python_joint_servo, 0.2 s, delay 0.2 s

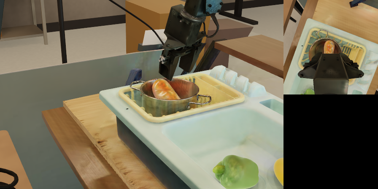R joints 15 14 -4 18 81 -101, 333 136 105, -10 29 -95, 93 38 2, 43. Camera 15 -396 329, 39 83 -40, 90 -43 0
arm.servo_j([0.258, 0.251, -0.076, 0.315, 1.416, -1.765])
arm.gripper.move(0.043)

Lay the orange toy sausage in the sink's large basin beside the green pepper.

arm.servo_j([0.276, 0.267, 0.026, 0.318, 1.303, -1.740])
